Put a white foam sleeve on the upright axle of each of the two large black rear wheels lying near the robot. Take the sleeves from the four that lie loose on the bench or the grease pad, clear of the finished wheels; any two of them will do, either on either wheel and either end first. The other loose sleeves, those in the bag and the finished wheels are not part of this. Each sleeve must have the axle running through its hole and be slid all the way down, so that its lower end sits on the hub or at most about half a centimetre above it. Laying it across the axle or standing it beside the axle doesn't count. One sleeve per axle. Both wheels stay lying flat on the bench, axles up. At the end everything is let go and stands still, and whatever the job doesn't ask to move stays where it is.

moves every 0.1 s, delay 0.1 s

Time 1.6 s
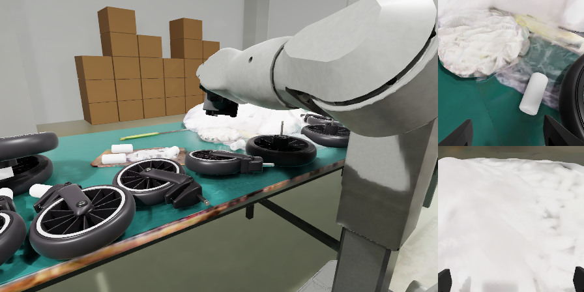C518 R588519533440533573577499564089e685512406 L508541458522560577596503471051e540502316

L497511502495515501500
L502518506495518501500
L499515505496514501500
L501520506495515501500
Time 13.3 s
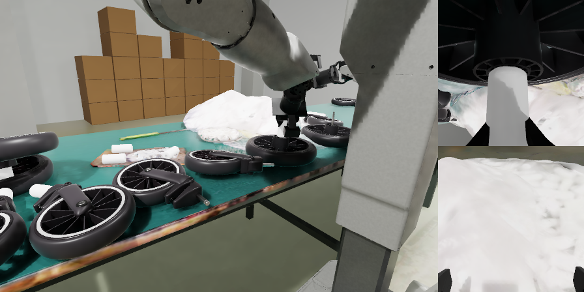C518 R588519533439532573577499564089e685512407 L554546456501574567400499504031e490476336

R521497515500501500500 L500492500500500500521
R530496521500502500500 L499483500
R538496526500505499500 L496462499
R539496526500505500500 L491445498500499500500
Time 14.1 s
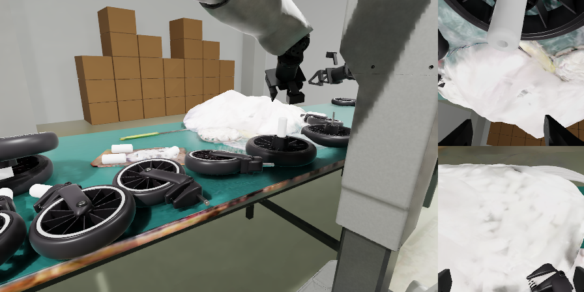C518 R615515552449532580584498554089e690512411 L545521454504576565403519483051e486463328

R513499509 L478494491497485486500
R526497519500504500500 L466493490497480483500
R516498513 L472495491497485487500
R522498517500504500500 L461499487495481483500
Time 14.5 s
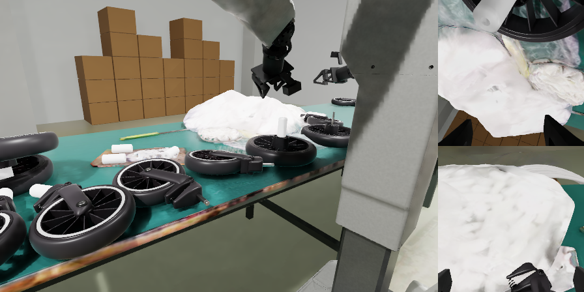C518 R622514557452532581586499551089e691513413 L537519451509577564418542461051e485453321

R516498512 L466500490496485487500
R524498517500504500500 L456500487495480484500
R517498512 L466500489496484487500
R524498518499503500500 L453503487496480483500
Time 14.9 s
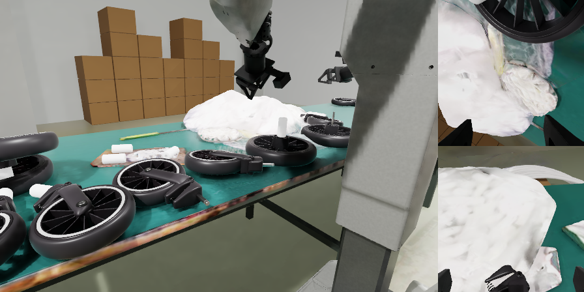C518 R631513563456532584588499547089e691513416 L524519447513578561443556441051e484444315

R514498512 L464503490497485487500
R522497517500503500500 L453506486495481484500
R516498512 L464504489496486488500
R517499512 L455507487496481483500
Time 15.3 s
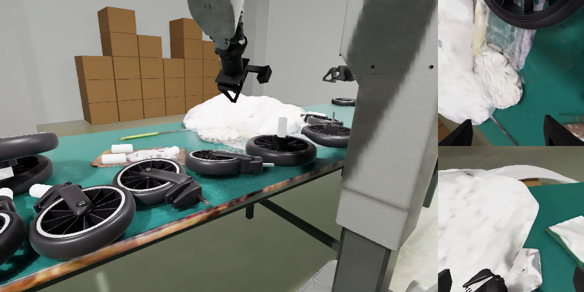C518 R639513568459532585590499544089e692513419 L509521443517577562473564428051e485436311

R509498508 L465506490497486489500
R513498511500501500500 L454509487495481484500
R509498508 L468506491497487488500
R508499507 L458511489496481482500
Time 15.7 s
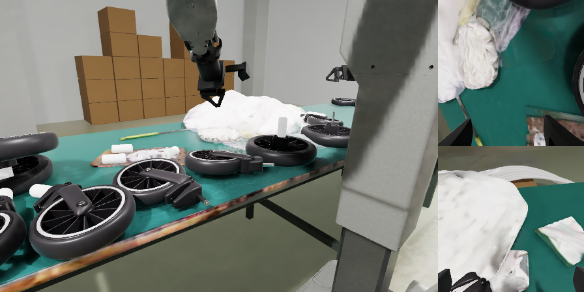C518 R643512572460532586590499543089e693513421 L495525439520576562505563422051e486433309

R503499503 L467508491497486487500
R504500504 L458512489496481482500
R503500503 L469509492497486487500
R502500502 L463515492496481482500
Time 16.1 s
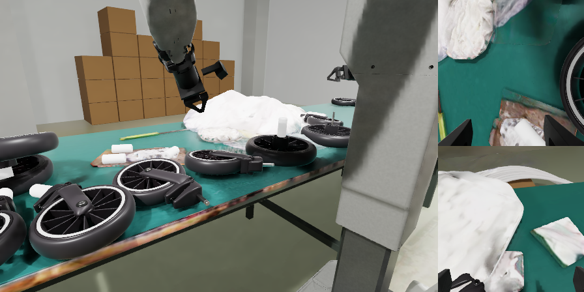C518 R644512573460532586590499543089e694513422 L480529435521574564538554425051e486433309

L475511494496486487500
L468516494496481481500
L478512495497487486500
L472520497497479480500
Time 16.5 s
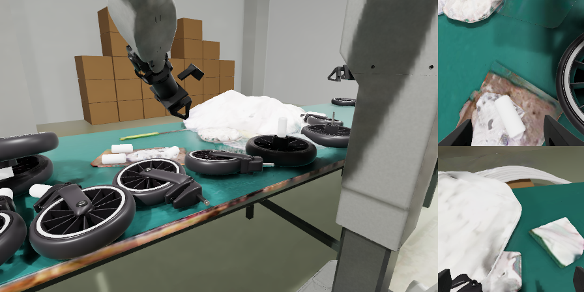C518 R645512573460532586590499543089e694513423 L468535432523572566566538436051e485436311

L470526496495473473500
L478521499496480479500
L483530502496485485500
L487539507497483481500
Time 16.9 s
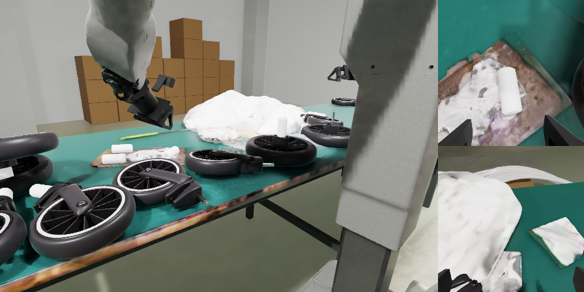C518 R645512573460532586590499543089e694513423 L459543431524568569589513457051e485444315

L490538509498487486500
L504529509499497495500
L509514510
L503508509
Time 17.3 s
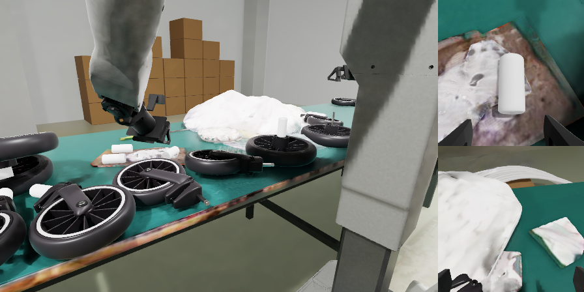C518 R645512573460532586590499543089e694513423 L458557434524567570595499468051e485453320

L500505506
L500503504
L501500503
L501498503
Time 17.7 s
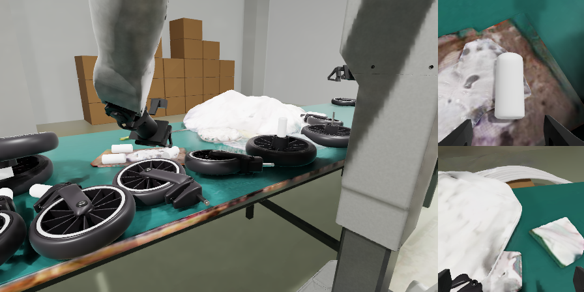C518 R645512573460532586590499543089e694513423 L458559435524567570595500468051e485455321

L499497502
L499497502
L500498501
L502501505
L502503508
L505512515
L507519520
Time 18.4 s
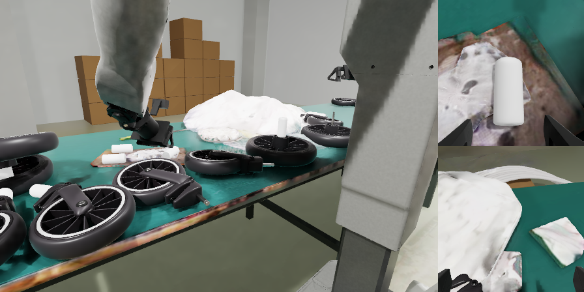C518 R645512573459532586590499543089e694513423 L458560437524567570595500468051e485457323

L507522519
L507521516
L503515509
L501510504
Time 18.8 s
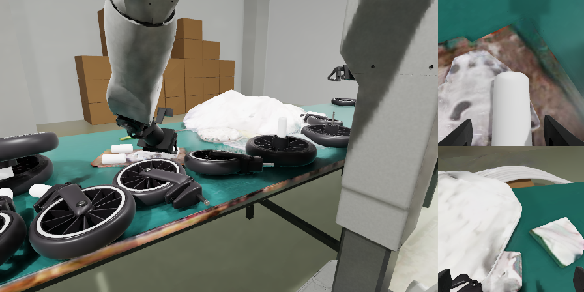C518 R645512573459532586590499543089e694513423 L460568444524567571595500468051e486463328

L500504502500499500464
L499501500500499500464
L500500499500500500477
L500500500500500500493
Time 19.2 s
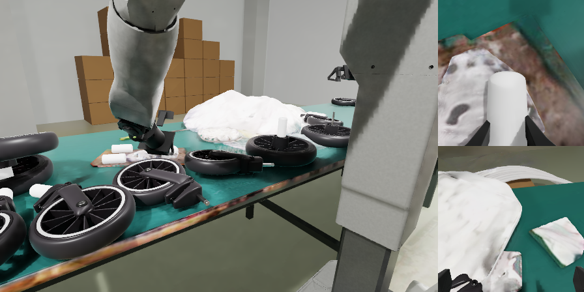C518 R645512573459532586590499543089e694513423 L460568444523567571595501468021e486465329

L500500500500500500495
L500500500500500500495
L500500500500500500495
L500492500500500500505
L500483500
L505466500502506506500
L505451500504511513500
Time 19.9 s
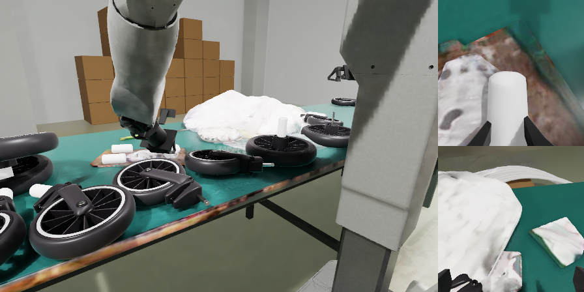C518 R645512573459532586590499543089e694513423 L463564444525567570594502465021e485461327

L508448502508519522500
L512452505511525527500
L516469504507519519500
L515480504503510510500
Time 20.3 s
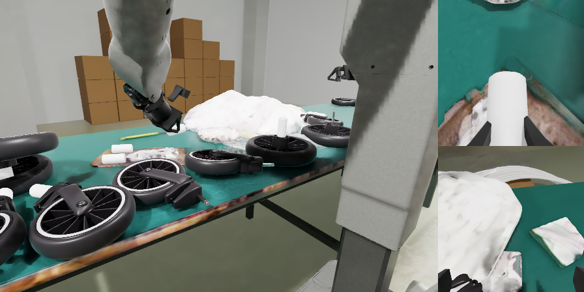C518 R645512573459532586590499543089e694513423 L467546446524567571574535443021e484452321

L509491502501503504500
L503498499
L499500497
L497500497
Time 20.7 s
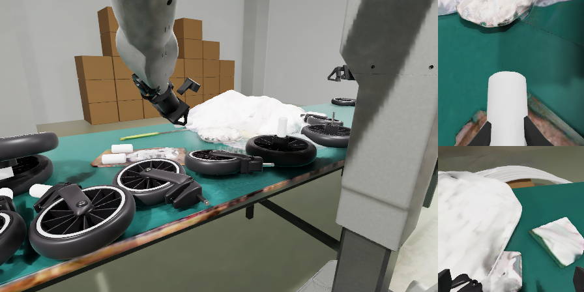C518 R645512573459532586590499543089e694513423 L471543448524566571571538441021e484450320

L498501498
L499501498
L499500499
hold
hold
